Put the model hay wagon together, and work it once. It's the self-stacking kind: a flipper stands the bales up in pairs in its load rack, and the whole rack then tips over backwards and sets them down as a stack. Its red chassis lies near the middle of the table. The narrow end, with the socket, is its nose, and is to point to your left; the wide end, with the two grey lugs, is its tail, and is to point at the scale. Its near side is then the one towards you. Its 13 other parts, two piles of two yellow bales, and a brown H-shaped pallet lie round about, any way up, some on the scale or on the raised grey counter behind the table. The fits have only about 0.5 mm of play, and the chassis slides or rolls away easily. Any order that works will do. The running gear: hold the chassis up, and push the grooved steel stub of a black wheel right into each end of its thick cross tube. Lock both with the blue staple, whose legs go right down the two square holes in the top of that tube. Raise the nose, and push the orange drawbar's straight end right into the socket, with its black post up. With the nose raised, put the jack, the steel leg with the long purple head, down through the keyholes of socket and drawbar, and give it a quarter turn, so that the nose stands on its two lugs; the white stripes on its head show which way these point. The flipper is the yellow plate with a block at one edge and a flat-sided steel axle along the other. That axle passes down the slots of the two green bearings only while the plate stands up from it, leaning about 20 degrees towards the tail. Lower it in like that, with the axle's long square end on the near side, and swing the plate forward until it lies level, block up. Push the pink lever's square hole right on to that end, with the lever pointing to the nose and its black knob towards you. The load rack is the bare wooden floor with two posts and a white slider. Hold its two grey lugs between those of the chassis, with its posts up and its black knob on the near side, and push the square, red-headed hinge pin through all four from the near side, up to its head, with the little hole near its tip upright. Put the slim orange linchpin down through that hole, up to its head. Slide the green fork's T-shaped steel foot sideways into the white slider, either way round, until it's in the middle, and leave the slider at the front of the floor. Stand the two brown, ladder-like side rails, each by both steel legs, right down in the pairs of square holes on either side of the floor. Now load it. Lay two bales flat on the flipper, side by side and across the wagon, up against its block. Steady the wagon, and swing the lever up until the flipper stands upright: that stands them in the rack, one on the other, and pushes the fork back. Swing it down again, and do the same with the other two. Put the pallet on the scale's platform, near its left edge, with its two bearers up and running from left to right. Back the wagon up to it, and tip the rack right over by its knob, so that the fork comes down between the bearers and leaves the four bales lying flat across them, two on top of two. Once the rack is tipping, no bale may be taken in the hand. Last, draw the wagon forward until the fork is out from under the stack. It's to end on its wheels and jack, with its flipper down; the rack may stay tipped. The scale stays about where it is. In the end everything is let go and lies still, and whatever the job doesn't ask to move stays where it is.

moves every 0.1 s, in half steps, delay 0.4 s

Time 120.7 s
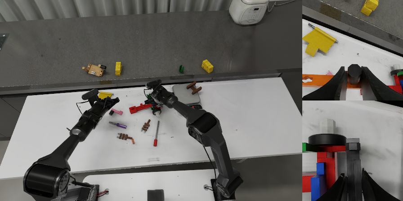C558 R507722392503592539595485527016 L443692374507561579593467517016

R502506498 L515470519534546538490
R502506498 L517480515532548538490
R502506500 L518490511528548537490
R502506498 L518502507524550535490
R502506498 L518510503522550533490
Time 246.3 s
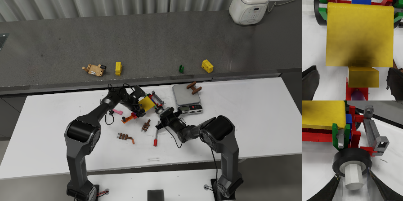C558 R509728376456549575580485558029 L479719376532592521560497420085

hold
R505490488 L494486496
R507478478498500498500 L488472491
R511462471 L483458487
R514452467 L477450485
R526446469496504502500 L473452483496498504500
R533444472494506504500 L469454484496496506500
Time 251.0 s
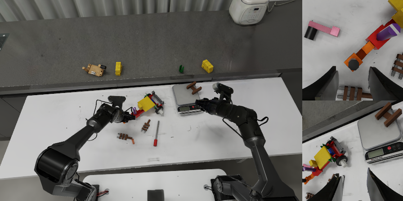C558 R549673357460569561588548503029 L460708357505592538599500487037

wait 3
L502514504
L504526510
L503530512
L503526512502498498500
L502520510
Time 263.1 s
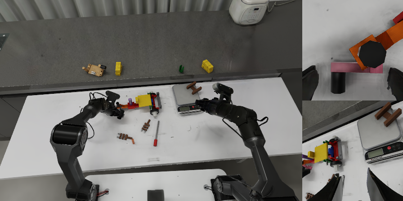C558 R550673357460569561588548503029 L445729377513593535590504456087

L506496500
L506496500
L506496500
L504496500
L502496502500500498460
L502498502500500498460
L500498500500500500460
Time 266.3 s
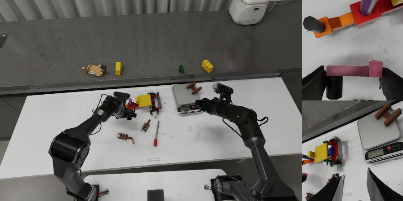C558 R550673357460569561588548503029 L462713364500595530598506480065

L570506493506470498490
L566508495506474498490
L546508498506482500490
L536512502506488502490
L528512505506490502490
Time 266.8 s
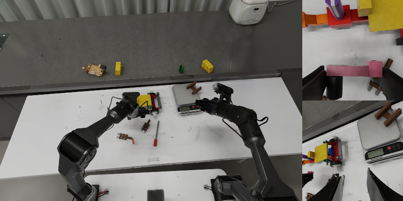C558 R550673357460569561588548503029 L477711363497594533600502503065

L526512507506494502490
L524510507506496502490
L518506507506498504490
L513506513506500504490
L507506516508504506490
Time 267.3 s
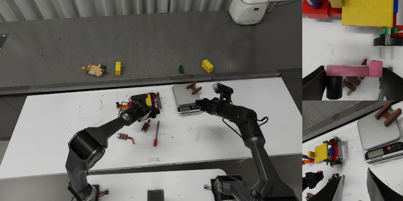C558 R550673357460569561588548503029 L487713362497594535599498514065

L505508518508506506490
L507506518508506506490
L507506520508506506490
L505502516508506506490
L501498512506504506490
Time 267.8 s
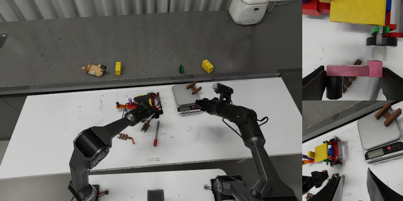C558 R550673357460569561588548503029 L490716362497593536599498515065

L500496508506504506490
L498496508506504504490
L496496506506502506490
L496496506506502506490
L496498504504502504490
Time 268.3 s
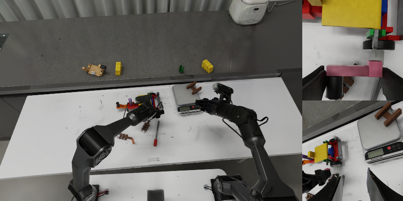C558 R550673357460569561588548503029 L492717364497593537599498514065

L496500502
hold
hold
hold
hold
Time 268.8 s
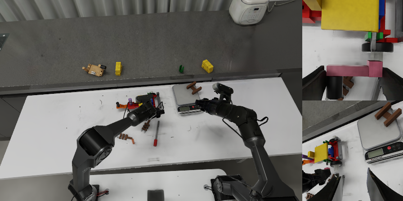C558 R550673357460569561588548503029 L492716365496592539599499513065

L496502504496500502490
L494504510494500504490
L492504510494500504490
L494500510
L493498512
L496498510
L496498506
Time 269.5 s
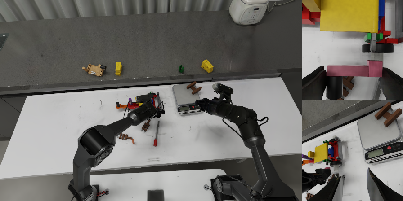C558 R550673357460569561588548503029 L492717366495592538599501512065

L496498502
L498496502
L496496502
L496496502
hold
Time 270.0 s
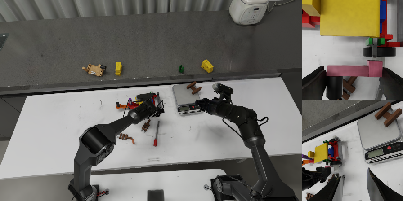C558 R550673357460569561588548503029 L491717367494592538599502512065

hold
hold
hold
hold
L502498500
hold
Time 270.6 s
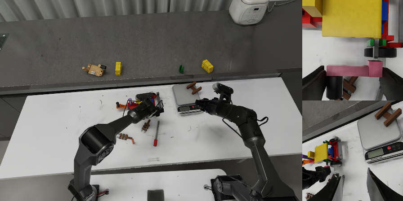C558 R550673357460569561588548503029 L491717367494593537599501512065

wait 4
L500500502
L500500504
L500500506
L500502506
L498502506
L498502506
L498502508
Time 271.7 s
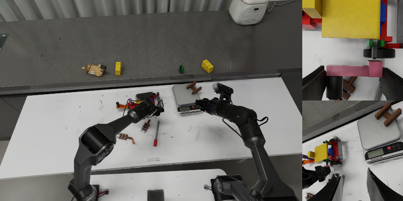C558 R550673357460569561588548503029 L491716367494593537599501512065

L498502510
L498500506
L498500504
hold
hold
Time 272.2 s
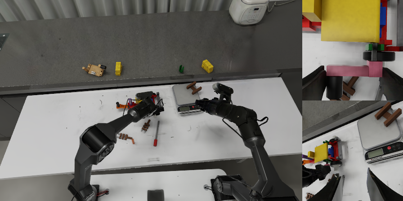C558 R550673357460569561588548503029 L491717368494593537599501512065

L500500508
L497500514
L497500512
L497500512
L497500514
L497500514
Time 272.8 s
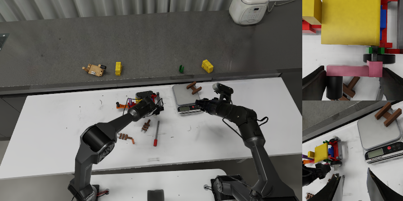C558 R550673357460569561588548503029 L491717370494593537599501512065

L498500510
L500500504
L500500504
L498500504
L498500504
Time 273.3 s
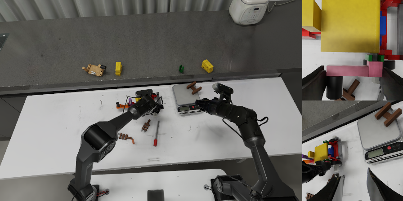C558 R550673357460569561588548503029 L490717372494593536599501512065

L500500504
L500500504
L500500504
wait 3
L500500502502500500514
L500500502502500500512
L498500502502500500509
hold
L502500492
L502500492
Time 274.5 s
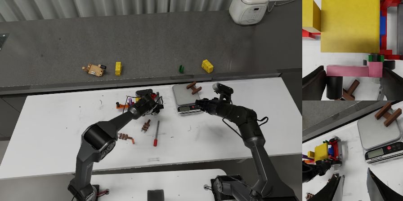C558 R550673357460569561588548503029 L490717372494593537599501512071

L500502494
L500500494
L500500496
L502498496
L502498498
L502498498
hold
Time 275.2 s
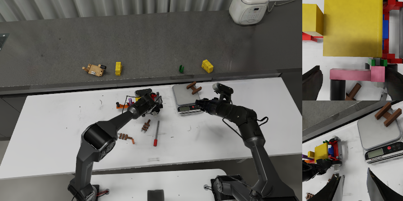C558 R550673357460569561588548503029 L490717373494593537599502513076

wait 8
L504482494
L507464488
L507446484
L507434484
L516446461494508500500
L527464437488516501500
L529482437486518503500
L531506433484520503500
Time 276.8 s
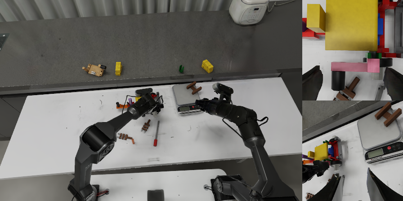C558 R550673357460569561588548503029 L491710371493592538599502513076

L531526429484522503500
L534538424482524503500
L525532441486518501500
L526536453488516499460
L524540463490514498460
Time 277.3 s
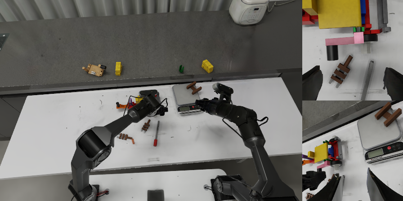C558 R550673357460569561588548503029 L496705360497594533600503503076

L524544463492514496469
L522542467492514498488
L519536471492512498500
L515526481494508498500
L511528486494504498500
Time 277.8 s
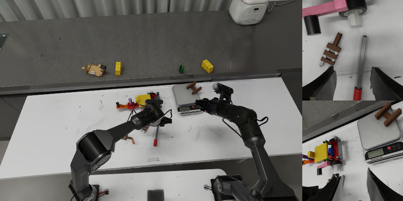C558 R550673357460569561588548503029 L500711350499596527600503491038

L506530490494502500500
L506532492494502500500
L506534492494502500500
L504538492494502502500
L504540490492502502500
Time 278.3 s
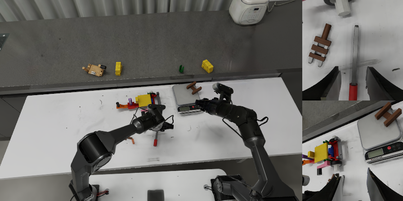C558 R550673357460569561588548503029 L503716347503597525599501485031

L504534492492502502500
L502528492494502502500
L502524492494500502500
L500524492494500502500
L500522492494500502500
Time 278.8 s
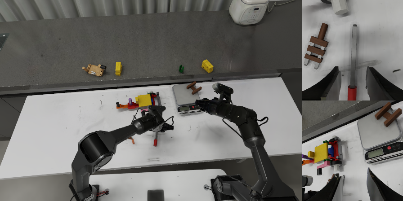C558 R550673357460569561588548503029 L503718346504597525599500484031

L502522492494500502500
L502518494
L500512496
L500504498
hold
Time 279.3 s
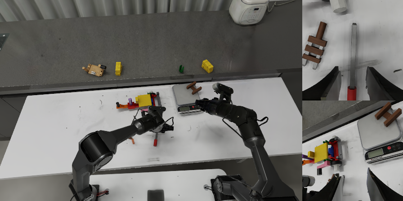C558 R550673357460569561588548503029 L504720346504597525599500484031

hold
hold
L498512504
L496524506498498502500
L496534506
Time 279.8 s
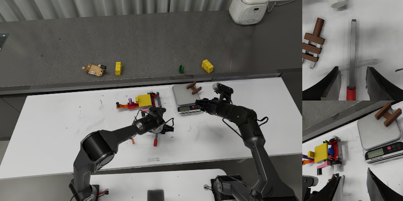C558 R550673357460569561588548503029 L504721345504597523599500484031

L494534506
L496528506498496500500
L496520508
L496516508
L496514508
L496514508
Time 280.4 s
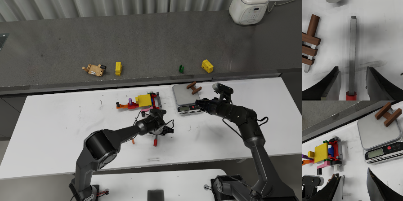C558 R550673357460569561588548503029 L504727345503598521599501483031

L496516508
L494512508
L494506506
L494502506
L494500506
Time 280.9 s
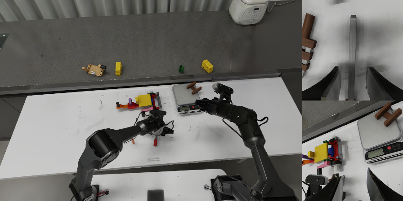C558 R550673357460569561588548503029 L504731346503598521599500483031

L494500506
L494500504
L496500504
L496500502500500502469
L498500500500500502469
L500500498500500502485
L500500498500500502493
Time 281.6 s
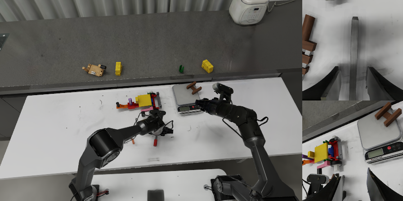C558 R550673357460569561588548503029 L504731347503598521599500484030

L498500500500500502493
L498500500500502502493
hold
hold
hold
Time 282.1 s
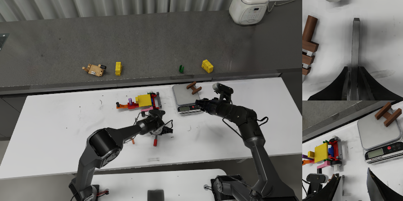C558 R550673357460569561588548503029 L503731347503598521599500485008

hold
L502484500
L504466500500498498493
L506460500496490494493
L512454501497484486493
L516454501495478482493
L516454503495474480493
R494504500500490490504 L516458503493472478493
R490506498503480480500 L516460503493472478493
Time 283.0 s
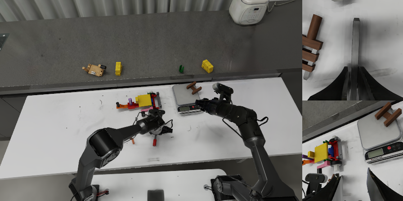C558 R550673357460569561588548503029 L503730346501598519599502487008

R486508497505472470500 L518462503495472478493
R484510495508466464500 L520462501495472478493
R484512495508464462500 L522462503495472476493
R486512495508464462500 L522464503493472476493
R486510495508464462500 L522464505493472476493
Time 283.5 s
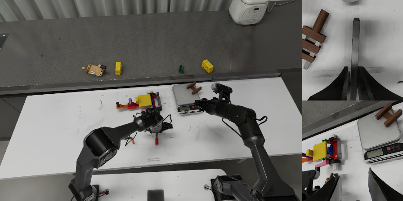C558 R549673357461570559590542510033 L503726346506599514600493503008

R488510495510464462500 L524462505493472476493
R488510495510464462500 L524460507495472476493
R488510495510464462500 L526460507495472474493
R490510496510464462500 L526460509495472474493
R490508496510462460500 L528460509493472474493
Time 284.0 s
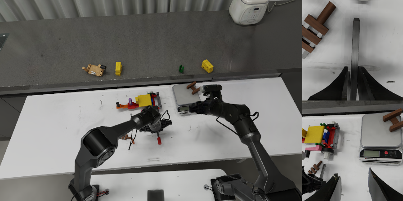C558 R545676356464576554592520533033 L504724346513599510597486521008

R490508496510462460500 L526462509493470474493
R492508498512464463500 L527460511493470474493
R492508498512464463500 L527458511493468474493
R492506498512464463500 L527458513493468474493
R494504498512464463500 L527456513493468472493
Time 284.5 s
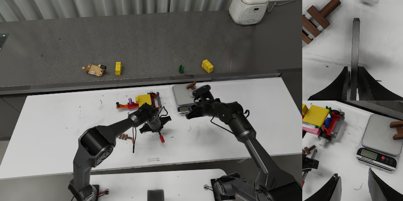C558 R542678355468580551584500554033 L506722346519598508591479536008

R494504498514462461500 L529454515493468472493
R494504498514462461500 L529452515493468472493
R494502500514462461500 L527454515493468472493
R494502502514464463500 L529452517493466470493
R494502502516464463500 L529452519491466470493
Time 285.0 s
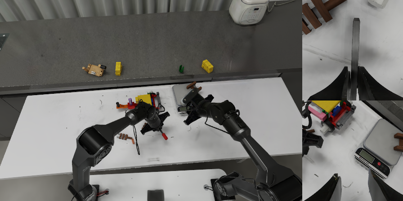C558 R538679354473583549564478574033 L507720348528596505579474555008

R496500500516464461500 L527452517491464470493
R496500502516464461500 L525452517489464471493
R496498502516464461500 L525450519489464469493
R496498502518464461500 L523450519489464469493
R496498504518464461500 L523448521489462469493
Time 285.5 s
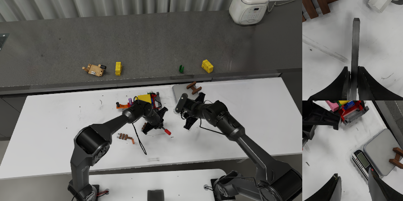C558 R535681353478584549539462584033 L509717349536593505566471569008

R496498504518464461500 L523446521487462469493
R494496504520464461500 L523446523486460467493
R496494504520464461500 L521444525486460467493
R496494506520464461500 L521440527486458465493
R496496506520466461500 L521440529486456465493
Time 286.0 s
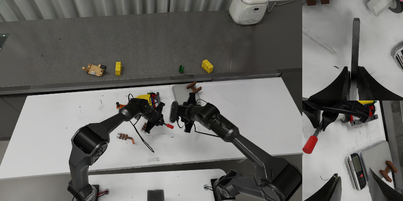C558 R530682352482584551505449586033 L511713353546589507545471584008

R496496506520466463500 L519440529486458465493
R498494508520468465500 L517444527486462467493
R504494508517478473500 L515450519491472474493
R504496510517480473500 L515456513495480480493
R502498510517480473500 L516460509499486484493
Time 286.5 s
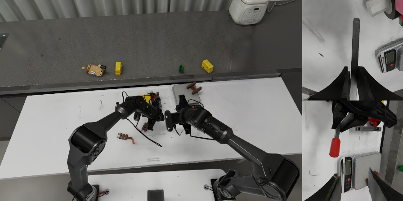C558 R526682351485582555475443578033 L512708357555583510520475595008

R504500510515480475500 L516462507499488484493
R503502512515482477500 L516462507501490484493
R503504514515484479500 L516462507501490484493
R503504516515484479500 L514468505501492488493
R507500514513488483500 L508480502500496492493
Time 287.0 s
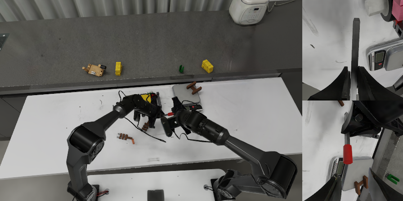C558 R523683350486580558458442570033 L512707359558581512510479597008

R511496515511492484500 L504492502
R513494513511494486500 L502496500
R513494513511496488500
R514492511511496488500
R514492511511496488500
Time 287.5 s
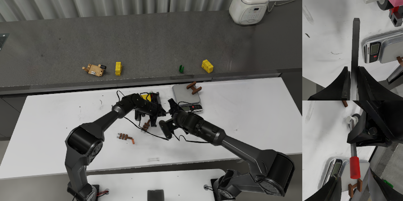C558 R522685351486580559450443565033 L514703360562577514505478597008

R512494509508498490500
R510494506506500492500
R508496502
R508500500
R506500500
